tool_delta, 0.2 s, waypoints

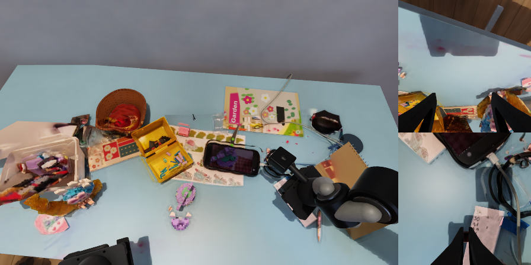R 217 548 143, -21 94 26, 74 -2 68, 5. L -166 497 6, -9 94 33, -96 0 -27, 57. Camera 597, 1 87 49, 100 -1 0

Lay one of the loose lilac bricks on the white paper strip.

R464517479498500511497 L500500500500500500501
